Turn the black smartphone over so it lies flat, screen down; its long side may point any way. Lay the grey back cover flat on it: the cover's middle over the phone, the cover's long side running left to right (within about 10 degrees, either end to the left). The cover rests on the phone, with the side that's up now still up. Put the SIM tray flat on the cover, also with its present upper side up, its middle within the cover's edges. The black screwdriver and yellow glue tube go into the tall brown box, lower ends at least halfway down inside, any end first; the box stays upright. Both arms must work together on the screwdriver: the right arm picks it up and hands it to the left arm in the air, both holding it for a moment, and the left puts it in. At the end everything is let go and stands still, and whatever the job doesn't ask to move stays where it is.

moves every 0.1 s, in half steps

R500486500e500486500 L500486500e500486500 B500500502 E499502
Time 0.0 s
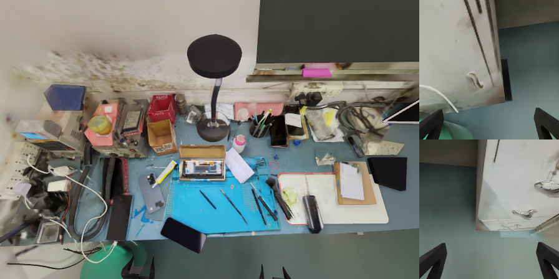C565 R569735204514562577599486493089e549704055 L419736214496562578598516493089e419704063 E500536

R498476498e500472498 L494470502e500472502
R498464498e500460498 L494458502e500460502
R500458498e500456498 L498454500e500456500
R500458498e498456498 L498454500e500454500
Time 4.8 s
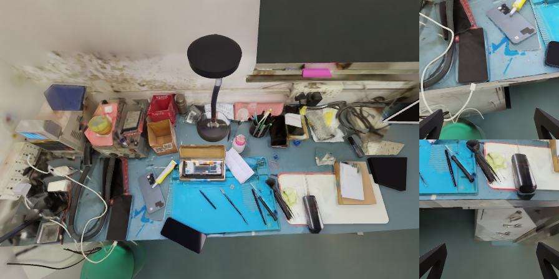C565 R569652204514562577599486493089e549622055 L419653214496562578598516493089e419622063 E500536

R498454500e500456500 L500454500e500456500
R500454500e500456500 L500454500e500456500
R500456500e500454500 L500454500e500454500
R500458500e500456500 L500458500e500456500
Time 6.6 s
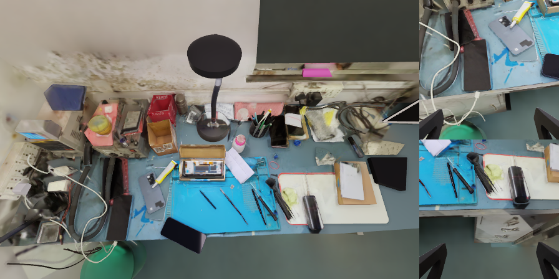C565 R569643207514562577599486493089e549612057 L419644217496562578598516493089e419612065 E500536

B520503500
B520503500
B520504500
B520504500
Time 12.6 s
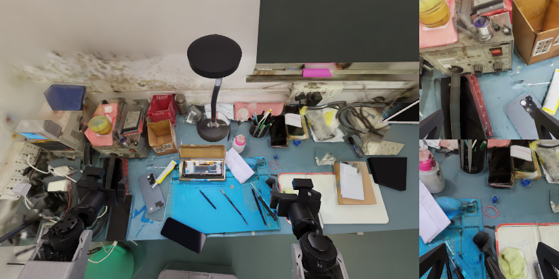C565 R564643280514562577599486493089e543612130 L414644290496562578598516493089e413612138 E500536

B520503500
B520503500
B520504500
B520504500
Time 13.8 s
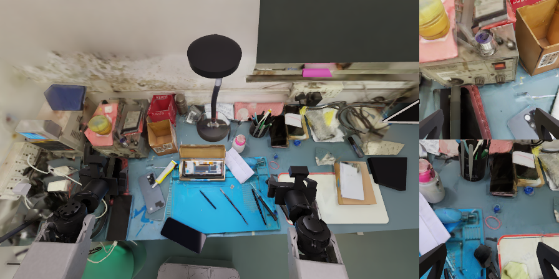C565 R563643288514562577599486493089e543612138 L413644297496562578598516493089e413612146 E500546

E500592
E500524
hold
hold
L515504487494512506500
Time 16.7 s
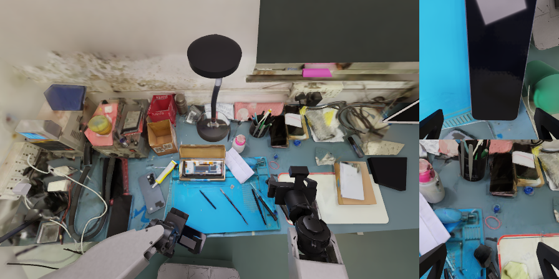C565 R563643288514562577599486493089e543612138 L466676245500600500461500408089e378593188 E500563

L505504492
L504498498
hold
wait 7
L502516496
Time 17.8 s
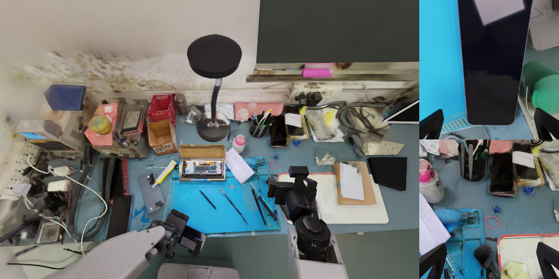C565 R563643288514562577599486493089e543612138 L467676244500600500461500408089e379593187 E500563

L504532494
L506542494500502500500
L501546488
L499534490
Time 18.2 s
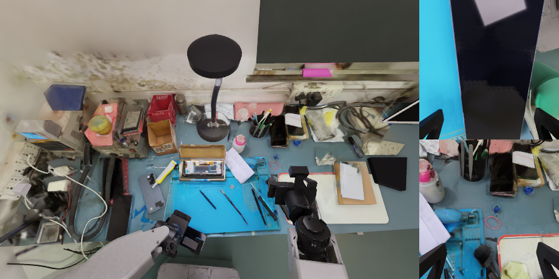C565 R563643288514562577599486493089e543612138 L467683243500600500460500408089e381595186 E500563

L500520494
L500512500
L500510500
L500510498
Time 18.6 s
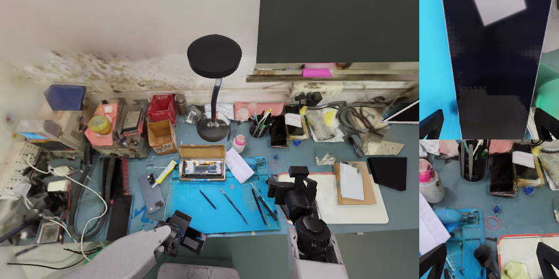C565 R563643288514562577599486493089e543612138 L468686243500600500460500408089e383596186 E500563

L498510498
L498506498500500502469
L498502496500500502469
L500500498500500500481
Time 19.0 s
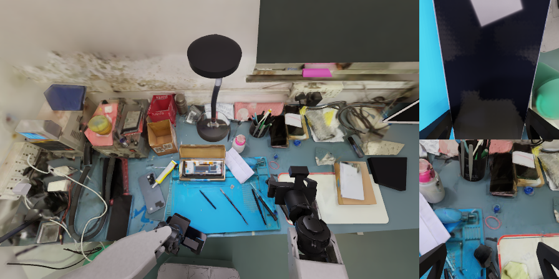C565 R563643288514562577599486493089e543612138 L467687243500600500459500409070e383596186 E500563

L500500498500500500489
L500498500500498500489
L500498500500498500489
R483496489503488508500 L500476500
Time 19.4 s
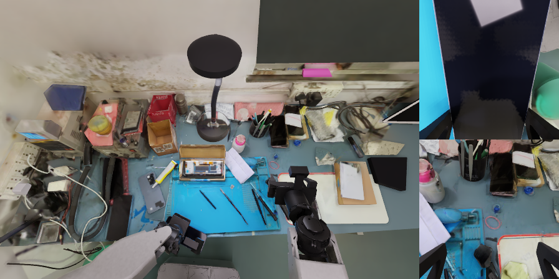C565 R562642288513562578599487494089e544612137 L468687243500600500460500408070e383596186 E500563

R469494480505478516500 L500456500
R451494465508466524500 L504434502495498492490
R447498454508458526500 L508426505493496484490
R445496452508454528500 L505436516488488467490e470496470
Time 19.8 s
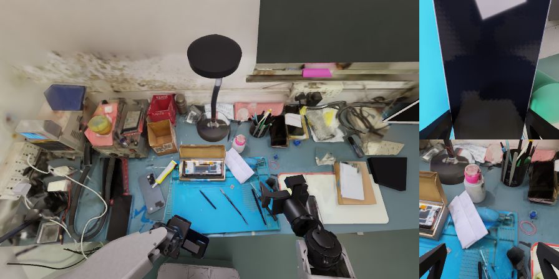C565 R551641282481557580598505520089e551611131 L471676242508600496462499408070e379595185 E500563

R447496452508456528500 L505452514483482453490e473504452
R443494454510456529500 L508470497476480448490
R439494454510454529500 L506484476472484450490
R441500454508454528500 L513480483474484448490
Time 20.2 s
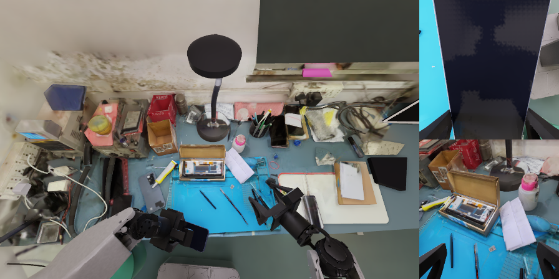C565 R537638274444542572583522551089e561608126 L472669244544588485474497404070e375596176 E500563

R445498456508456528500 L514470499476480448490
R445494460508456530500 L516468501476482448490
R443494460508456530500 L518466505478482447490
R444488466510456529500 L522468500476482448490
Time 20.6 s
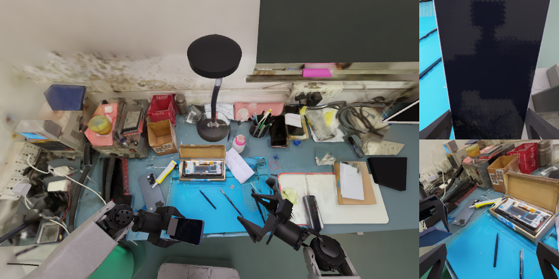C565 R524638263417523550555534576089e567606129 L475662247575563482485490402070e377599169 E500563

R446484468510458529500 L520466501476482446490
R444486470510458529500 L522468496476482446490
R440488472510456529500 L522468498476482446490
R436490478510460527500 L520466501476482446490
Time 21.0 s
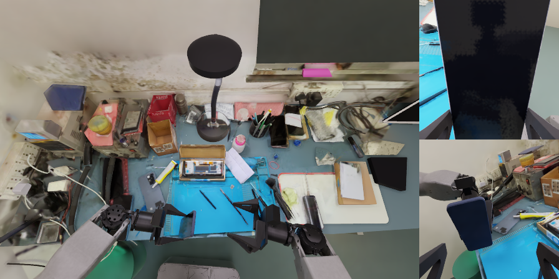C565 R512637254402502522521537591089e566607137 L478656248595528486492478403070e383603163 E500563

R435488488510464527500 L522462502476482446490
R423490493507480518500 L520468503481484455490
R416496500502496506500 L516474501483488463490
R426494499e478504500 L510478501490492473490
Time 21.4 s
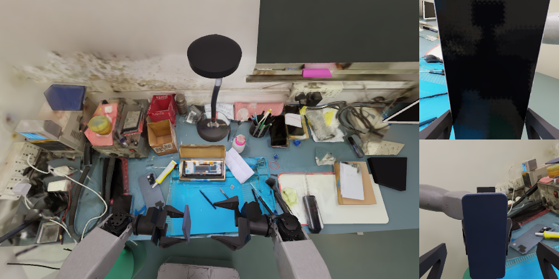C565 R498636254401492510507534594089e560609145 L481651248600499495495467406070e392607158 E500563

R439502494e484502501 L506482504493494480490
R460502497 L504484504497498490490
R478496505 L500488504
R488498503 L498490502
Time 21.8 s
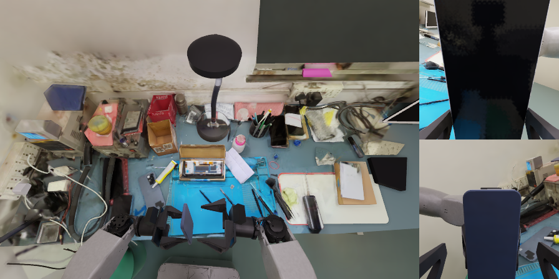C565 R490637252401491509506535593089e558609144 L481651248600494497495465407070e394608157 E500563

R494498500 L498490502
L498490502
L498490502
L498490504
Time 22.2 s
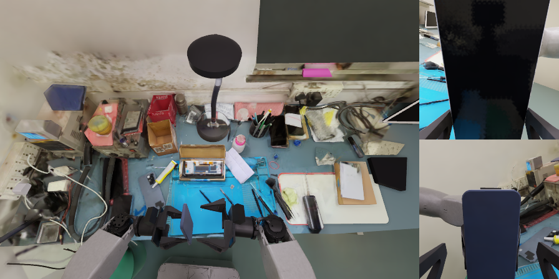C565 R490637252401491509506535593089e558609144 L481650248600493497494465407070e394608157 E500563

L500492502
L500492502
L500494502
L500496502
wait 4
R474500500500498498500
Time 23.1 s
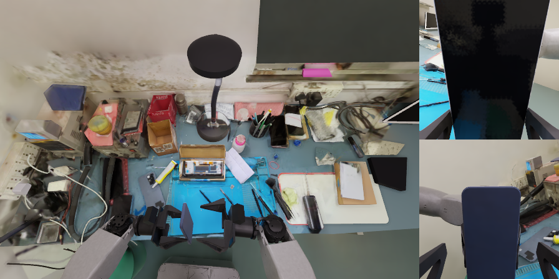C565 R489637252401492510506535593089e557610145 L481650248600493496494465407070e394608158 E500563

R450502501500496494500
R440500502
R444494504
R470492504
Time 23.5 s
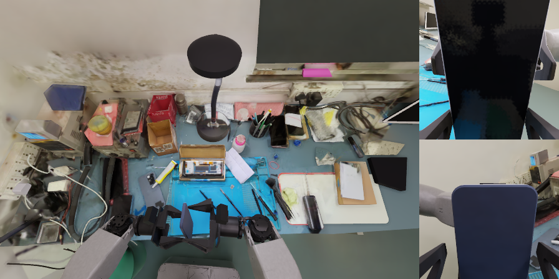C565 R479638252400494508505535594089e553610146 L481650248600493497494465407070e394608158 E500563

R490494503
R502496502500500500469
R504496504500500500469
R504496504500500500482
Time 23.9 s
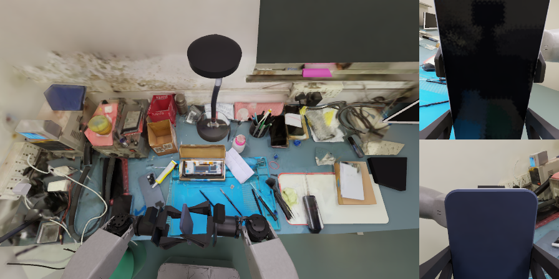C565 R477638252401494508506535594070e552611146 L481650248600492496493465407070e394608158 E500563

R504496500500498500489
R502496500500498500489
R502496498500500500489
R500496498 L498498498500500500521
L498498500500500500521
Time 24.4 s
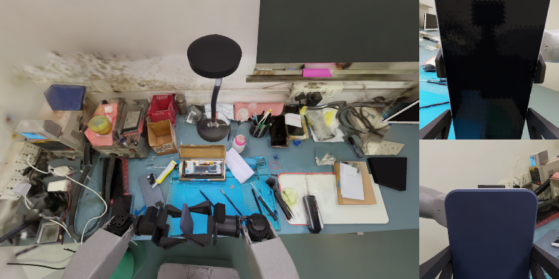C565 R478638252400494508505535594070e552611146 L481649248600492496494465406080e394608158 E500563

L500498500500500500516
R500496500 L500500498
R500496500
R498496502
R500496502
R500496502 L470500500
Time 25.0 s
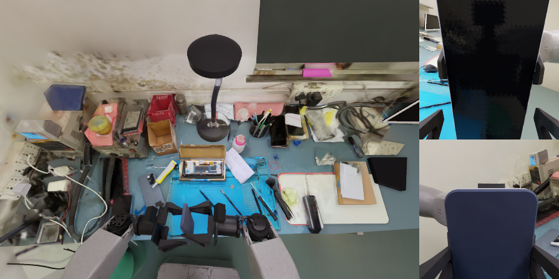C565 R478638253400495508506535594070e553610146 L481649248600492496494465406089e394608158 E500563

R500496500 L440502500
R514498501 L403500511498500502461
R528502500 L375504521498498506461
R522518498502494476490 L382494538481502521474
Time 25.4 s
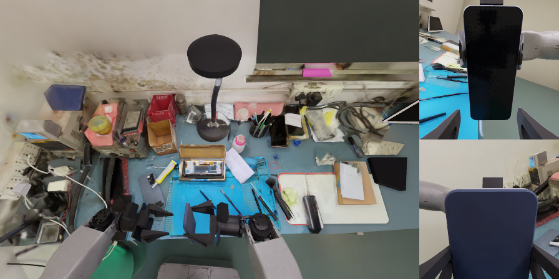C565 R481639253400496508506535594070e554610146 L464649252600494496494463407051e387605160 E500563

R506536498505492454490 L403482553462504535495
R494542498508488441490 L418464566459506541500
R488532507510488447490 L424448583463506541500
R485532511510490445490 L435452575470506536500
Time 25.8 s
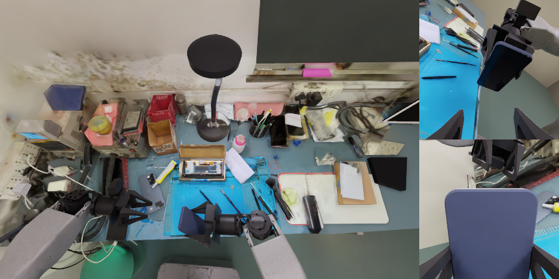C565 R480649252406533502512528595070e562608149 L448644263598517491504437422049e374598168 E500563

R485534509510490445490 L446462560476506530500
R484536505510488445490 L463476539483504519500
R487536509510488447490 L476484524487502513500
R489534515510490445490 L491498509492500507500
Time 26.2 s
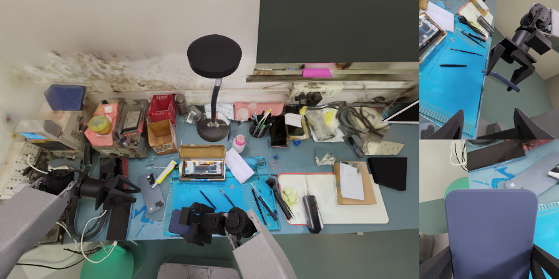C565 R475659251425566497513518597070e565606157 L441638272595529486511430429049e369592177 E500563

R487532515510490445490 L496500500
R485530515512490447490
R485530517512490447490 Le490490505
R485532517510490445490 Le490490505
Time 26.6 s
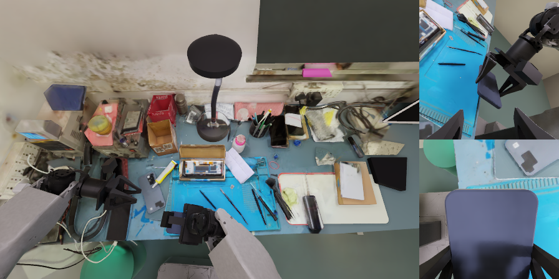C565 R474668250456590497511508599070e563604167 L442639270595529485510429430049e369592177 E500563

R483532519510490447490
R483534521509492459490 L496498502
R487542521508494467490 L496498502
R495544516505498482490e450508505
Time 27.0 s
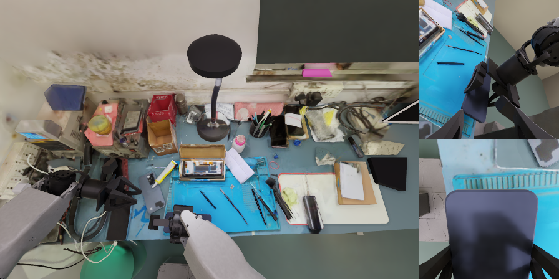C565 R471677251482598500506502600070e557603176 L441639270595529485511429430049e368591177 E500563

R499540514504500494490e457512485
R498530506
R495530490
R497518490
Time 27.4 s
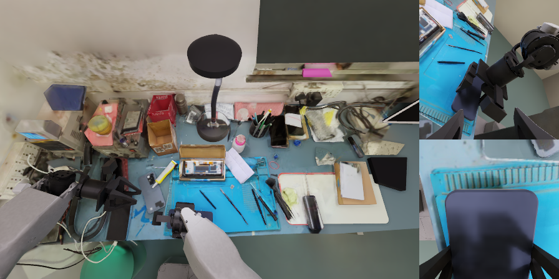C565 R471683253483599501507501600070e552604175 L441639270595529485511429430049e368591177 E500563

R498504498
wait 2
R498496502
R498498502
R498498502
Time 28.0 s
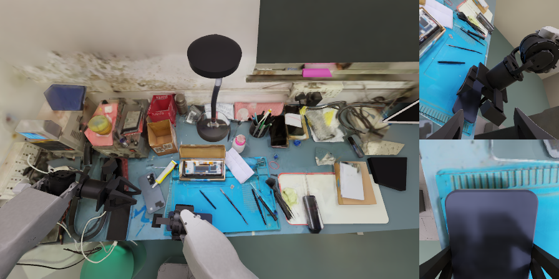C565 R471684252483599500507501600070e551605174 L441639270595529485511429430049e368591177 E500563

hold
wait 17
R500500500
R500502500
R500506500
